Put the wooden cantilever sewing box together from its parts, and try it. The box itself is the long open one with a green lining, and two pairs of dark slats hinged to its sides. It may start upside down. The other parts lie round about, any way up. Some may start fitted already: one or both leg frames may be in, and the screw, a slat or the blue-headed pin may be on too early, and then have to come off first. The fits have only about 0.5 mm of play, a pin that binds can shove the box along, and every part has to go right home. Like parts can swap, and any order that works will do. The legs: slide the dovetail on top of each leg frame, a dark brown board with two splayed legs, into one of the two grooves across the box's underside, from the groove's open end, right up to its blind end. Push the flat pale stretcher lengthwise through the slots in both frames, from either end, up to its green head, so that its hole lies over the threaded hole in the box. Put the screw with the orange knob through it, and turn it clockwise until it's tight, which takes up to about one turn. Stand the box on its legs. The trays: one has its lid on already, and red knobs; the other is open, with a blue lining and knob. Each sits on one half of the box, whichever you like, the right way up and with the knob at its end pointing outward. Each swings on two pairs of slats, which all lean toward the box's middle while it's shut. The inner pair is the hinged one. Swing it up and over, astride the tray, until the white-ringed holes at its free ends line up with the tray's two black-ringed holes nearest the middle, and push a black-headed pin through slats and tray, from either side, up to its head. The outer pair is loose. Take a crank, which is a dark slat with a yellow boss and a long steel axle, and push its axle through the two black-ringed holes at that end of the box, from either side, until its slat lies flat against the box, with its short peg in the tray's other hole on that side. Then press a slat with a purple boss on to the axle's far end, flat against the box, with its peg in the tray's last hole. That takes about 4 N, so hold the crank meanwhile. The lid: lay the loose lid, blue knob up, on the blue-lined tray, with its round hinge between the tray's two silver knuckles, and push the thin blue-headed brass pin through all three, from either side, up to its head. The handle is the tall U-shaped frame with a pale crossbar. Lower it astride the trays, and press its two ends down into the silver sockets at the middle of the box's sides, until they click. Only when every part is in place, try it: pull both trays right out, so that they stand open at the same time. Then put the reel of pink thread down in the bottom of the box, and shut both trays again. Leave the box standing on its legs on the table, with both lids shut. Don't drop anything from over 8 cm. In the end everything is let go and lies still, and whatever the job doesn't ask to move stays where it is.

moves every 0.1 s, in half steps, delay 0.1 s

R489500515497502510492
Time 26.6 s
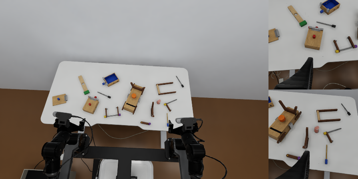C561 R568710317494565576600501508100 L425712319512570570599496486100

R478502527493502520492
R457506555486508541485
R440510574481512557488
R423526589472524570482
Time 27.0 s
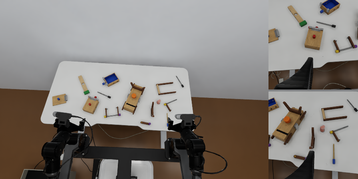C561 R563711323484568571598518504082 L425712319512570570599496486100

R415538595466532576488
R415558591458544575479
R417570587454552571484
R426590574451560561480
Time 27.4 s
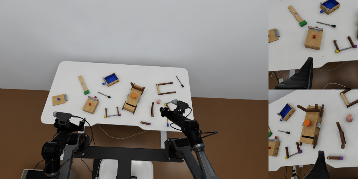C561 R551718336469573560585550482060 L425712319512570570599496486100

R434602566451566553487
R449622549450574541485
R460636538450578533491
R481652519455584519495
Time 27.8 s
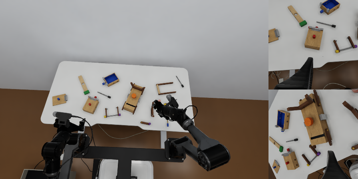C561 R540736346468581549554558439038 L425712319512570570599496486100

R496660504458588508500
R519650489466584496500
R533636480473576488500
R539604480483558487500
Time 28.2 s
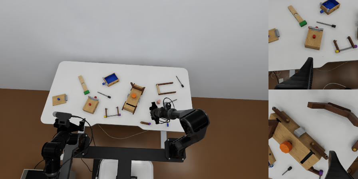C561 R539761346485591539517541411036 L425712319512570570599496486100

R537578480491544486500
R525544487497526490500
R515520489500510494500
R510508491
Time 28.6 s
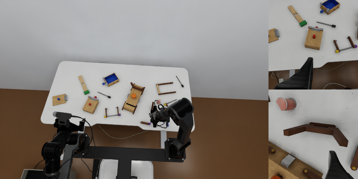C561 R543773344499593536498536407036 L425712319512570570599496486100

R510506491
R508506492
R508506492
R506504494
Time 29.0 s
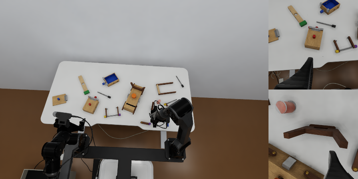C561 R543773344500593537496537407036 L425712319512570570599496486100

R504502496
hold
hold
hold
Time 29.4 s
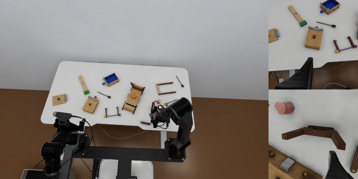C561 R544773344500593536497536407036 L425712319512570570599496486100

hold
R500510504
R500520508
R501536514
R499548520
R498550528
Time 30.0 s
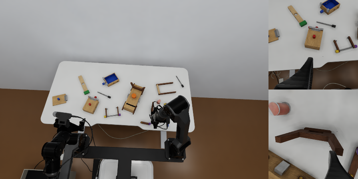C561 R544778343501594534499535406036 L425712319512570570599496486100

R494550534
R494540532
R494532528
R495516520
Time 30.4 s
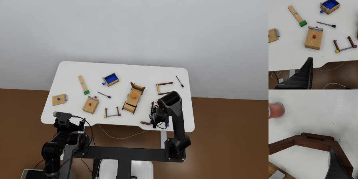C561 R544787346501594535499535406036 L425712319512570570599496486100

R495506516
R497500514
R497498512
R497498512
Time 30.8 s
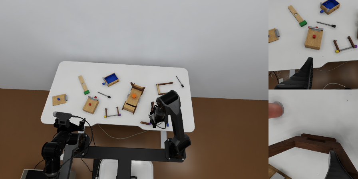C561 R544788347501594535499535406036 L425712319512570570599496486100

R497498512
R499498510
R498498506
hold
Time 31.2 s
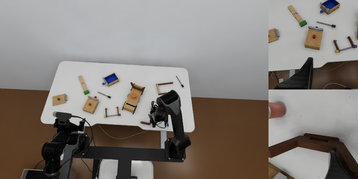C561 R544788348501593536497536407036 L425712319512570570599496486100

hold
hold
hold
R500500498498500498465
R500500498498500498465
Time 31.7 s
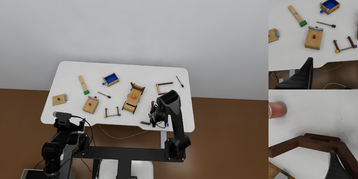C561 R544788348500593536497536407028 L425712319512570570599496486100

R500500498498500498479
R500500496498500500487
R500500498498500500487
R500500498500500500487
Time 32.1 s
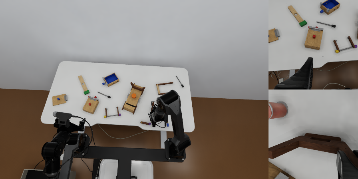C561 R544788349501593536497536407013 L425712319512570570599496486100

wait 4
R500486500 L493492516500502506491
R500474500 L484484531501502514491
R496454504498484496490 L470468566504506530487
R494442502494468492490 L461454594506510542491
R488448505489444491490 L457444629509520554482
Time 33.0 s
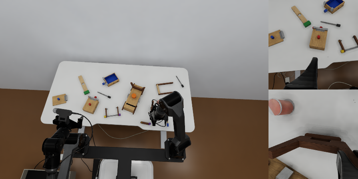C561 R543783349500593536501536407013 L423711324507572569599505485086

R484460509487430491490 L459440651510526564486
R481474515489420491490 L470452668510536570480
R479480519492418492490 L484462675508544572486
R479486519494420494490 L504484676506552570480
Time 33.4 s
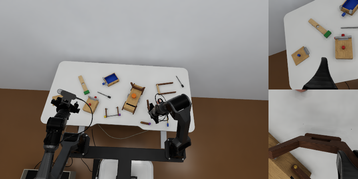C561 R540777350493596527536528411013 L416706347493572569588537471060

R485492515498442500490 L509488620507536546486
R485494515500440506490 L517500619507540544493
R481494517505434512490 L535522626503548546486
R475494521507422516490 L552540647503562552486
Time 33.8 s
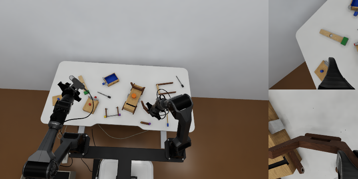C561 R538775352483597520568526431013 L416708370488570571561561450037

R467494524509420518490 L570560640503568548480
R465496524509428516490 L584574629503572544486
R469498518507456510490 L594588607504574536486
R475500513502480504490 L603598592504574532492
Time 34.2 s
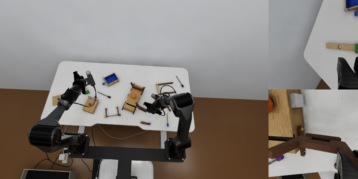C561 R533774355469594514585534460013 L425721389496571571526569433015

R486502507500492500490 L610608568503574524488
R494504504 L613612552503574518492
R496504500 L614616528503572510500
R498504500 L617618511500572506500
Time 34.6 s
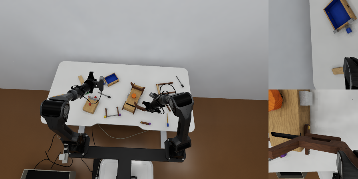C561 R531774357467593514586536464013 L440741399514573567488568428000

R498504500 L618618489500570500500
R498504500 L615618473500568494500
L611614452501566488500
L609610438501564484500
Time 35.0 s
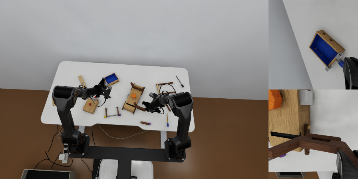C561 R531774356467593513586535464013 L457763396537575554462566435000

L606602420501560478500
L601594408499558474500
L595576404498550472500
L589558409498542472500
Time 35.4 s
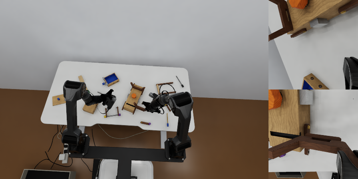C561 R531774356467594513587535465013 L472781383560571536450569448000

L576530436501526480500
L562508462503512488500
L539496486504504492500
L522496497
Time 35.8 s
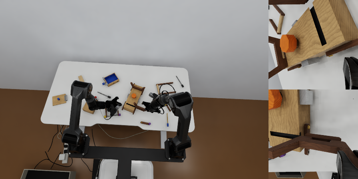C561 R531774356467594513587535465013 L484787372571565526450574455000

L510500499
L506500498
L506500498
L506500498
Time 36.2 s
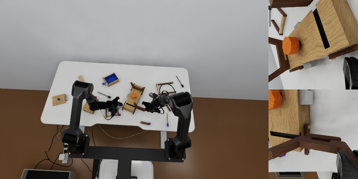C561 R531774356467594513587535465014 L484787372572564527450574455000

L506500498
L504500498
hold
hold
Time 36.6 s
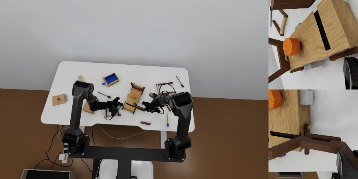C561 R531774356467594513587535465014 L485787372572563527451575455000

hold
R498500500 L504498500
R498500500496498498490 L508496500
R494498500 L510496499
R494498502 L508494500500500502500
R492500502 L504494502
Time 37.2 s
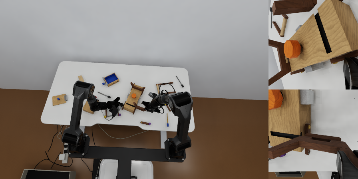C561 R530774357468594512587534465014 L486787371573563526451575455000

R490500503 L500496504
R490504503 L498496506
R492506502 L498494506
R494506502 L498496504
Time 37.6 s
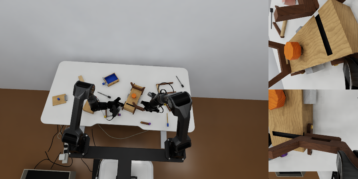C561 R529775357468594511587534465014 L486786372573563526451575456000

R496506502 L498498502
R492504504
R490502507
R486500507
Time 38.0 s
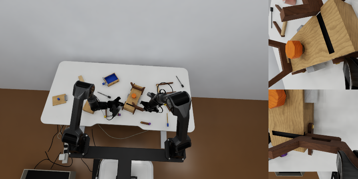C561 R528775357467594510587534466014 L486786372572564527451575455000

R486500509
R479500511
R473500512
R480500507
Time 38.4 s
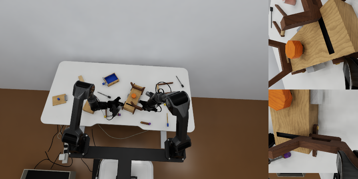C561 R525775359467594511587534465014 L486786372572564527451575455000

R492500504
hold
hold
hold
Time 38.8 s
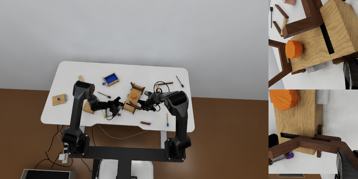C561 R523775359468594511587534465014 L486786372572564527451575455000

R490500505502502498490
R478500507
R471500512
R469500514 L502500500
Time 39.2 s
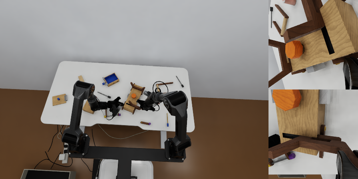C561 R521775360468594511587534464014 L486786372572564527451575455000

R469500516
R469500514
R469498516
R469498516 L500500498
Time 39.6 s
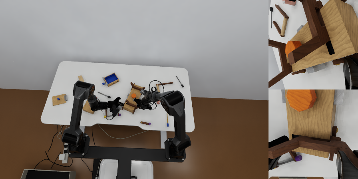C561 R516775362468594512587534465014 L486786372572564527451575455000

R465496518502500502490 L502498498
R463494520 L504498496502502498500
R475494515 L504498498
R488494509 L504498498
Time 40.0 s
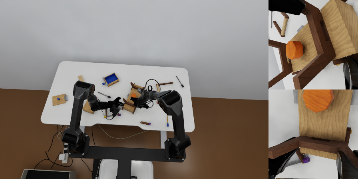C561 R510775365468594511587534464014 L486786372572564527451575455000

R492494506 L504498498
R492496506 L504498496
R492494506 L504498496
R494494506 L504498498
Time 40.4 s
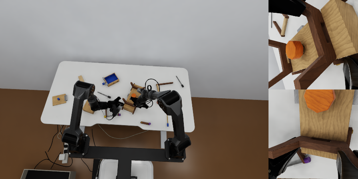C561 R510775365468594511587534464014 L486786372572564527451575456000

R494496506 L504498498
R494496504 L502498498
R494496504
R494496504
R498498502502500500514 L500500500
R500500500500500500514 L496500502500500500500
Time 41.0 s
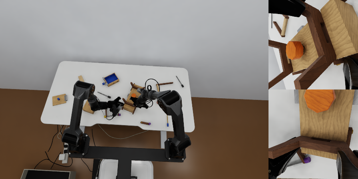C561 R510775365468594511587534464014 L486786372572564527450575456000

R500500500500500500511
R508502498 L496502500
R510504497 L496502500
R510504497 L496502500
R510504497 L496502500
R510504497 L496502500
R508504498 L496502500
R508504496 L496502500
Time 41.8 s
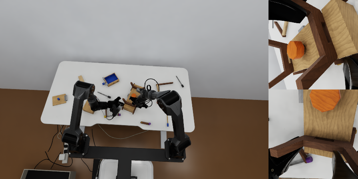C561 R509774365468594511587534465026 L487786372573563527451575456000

R506502496
R506502496
R504502498
R504502498
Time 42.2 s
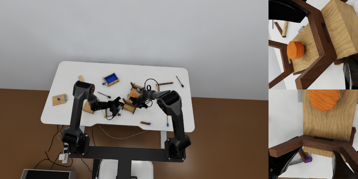C561 R509775365468594511587534465026 L487786372573563527451575457000

hold
hold
hold
hold
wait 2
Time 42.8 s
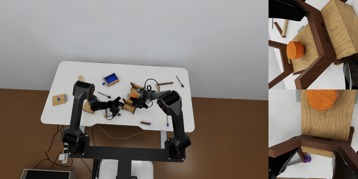C561 R509775365468594511587534465026 L487786372573563527451575457000

hold
hold
R506486500 L486500507
R512472497 L475500513
R518442495498504496500 L449494523494488506500
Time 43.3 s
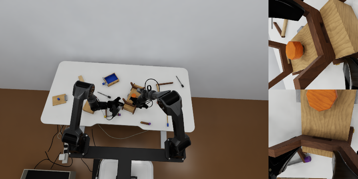C561 R510774365468594512587534465026 L486786372572564527450575456000

R524418495496508494500 L432490532487476513500
R510412531485530481500 L428478536477454519500
R494416576476550467500 L430474532467438524500
R482454607474560461500 L433470528465424522500
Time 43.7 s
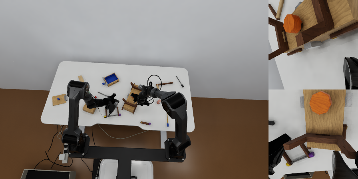C561 R511762368473596511584529455026 L475783378563571533453568444000

R480494607474560457500 L437468528465418518500
R490534569476546465534 L439470525467416510533
R494548538478536471534 L441470523466414504533
R503536512485520481520 L443470521468414498540
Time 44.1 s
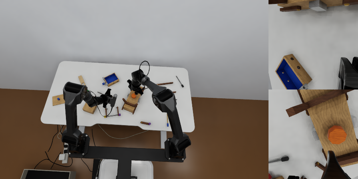C561 R507760386493600504569508428048 L464777382538583541478551417020

R502518500491510488500 L445470519470412494538
R502502496498502494500 L451470523471414488540
L455468527475414483540
L459468526477414477527
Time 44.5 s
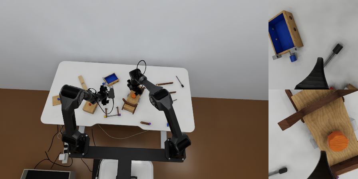C561 R507764387498600500564501423059 L455773385519590540521536409081

L461468524479414475511
L463470524478416471500
L463470524478416469500
L465472522480422469500
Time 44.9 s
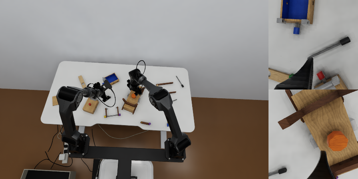C561 R507764387499600500565501424059 L449768388512593536564520426100

L469474520482430469500
L479478515487446475500
L485482513489460481500
L495488510495476488500
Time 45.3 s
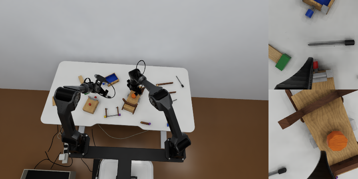C561 R507764387500600500565500424059 L444765390512594531589504454100

L500490508498488494500
L502492508
L502492508
L502492508
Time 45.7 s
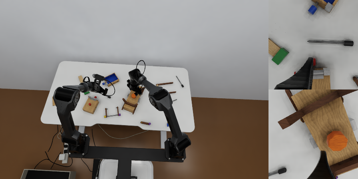C561 R507764387500600500565500424059 L443765390513595530592500462100

L503492510
L502494508
L500496506
hold
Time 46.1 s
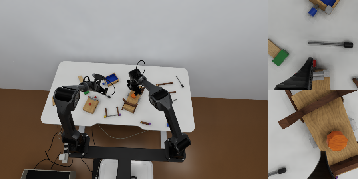C561 R507764387500600500565500424059 L444764391513594530592500462100

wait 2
R500512500
R500524500
R498540500
R498554502
R498562500
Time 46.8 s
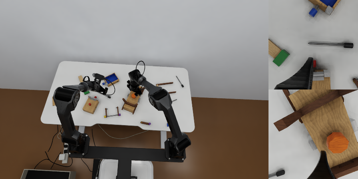C561 R507767387500600499565500424059 L443764391513594530592500462100

R500564500500502500500
R500556500
R500548500
R500530500
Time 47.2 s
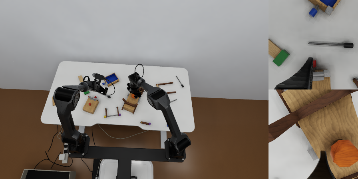C561 R507776387500600499565499424059 L443764391513594530592500462100

R500516500
R500508500
R500506500
R500506500
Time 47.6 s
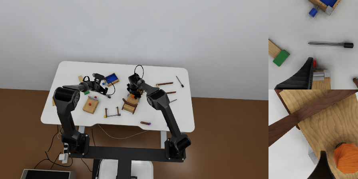C561 R507778387500600499564499423059 L443764391513594530592500461100

R502504500
hold
hold
hold
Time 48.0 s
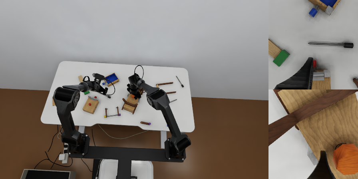C561 R507779387500600499564500423059 L443764391513594530592500461100

hold
R500500500500500500460
R500500500500500500460
R500500500500500500460
